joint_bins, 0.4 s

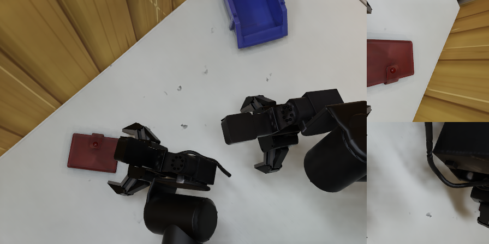R joints 10 -42 27 -147 43 83 75, 264 -194 116, 17 29 -94, 87 -50 0, 107. L joints -14 1 -52 -83 44 2 86, 433 32 55, 66 45 -60, 57 -82 0, 106. Camera 248 1 983, 15 -14 -98, -67 -74 0

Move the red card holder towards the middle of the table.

128 128 128 128 128 128 128 255 110 126 111 156 148 100 136 235
